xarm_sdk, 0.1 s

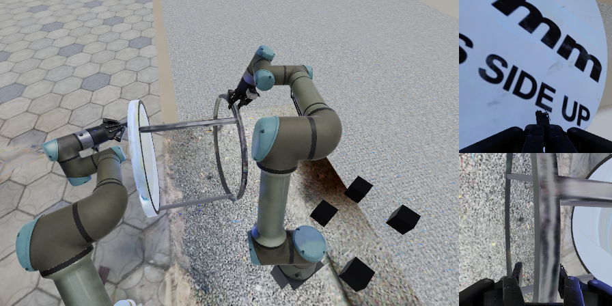R 677 -392 576, 23 34 -91, 26 88 40, 42. L 833 93 586, 30 -92 -26, 91 20 35, 1. Camera -69 118 1321, 53 -34 -77, -54 -84 0
right.set_servo_cartesian([677.2, -392.0, 576.4, 156.3, 6.6, 160.4])
right.set_gripper_position(411)
left.set_servo_cartesian([832.6, 92.7, 586.5, 126.3, 63.9, 51.4])
left.set_gripper_position(5)

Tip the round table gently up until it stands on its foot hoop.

right.set_servo_cartesian([672.3, -392.9, 577.4, 156.6, 7.0, 160.4])
right.set_gripper_position(405)
left.set_servo_cartesian([828.4, 92.7, 586.5, 126.2, 63.9, 51.1])
left.set_gripper_position(4)
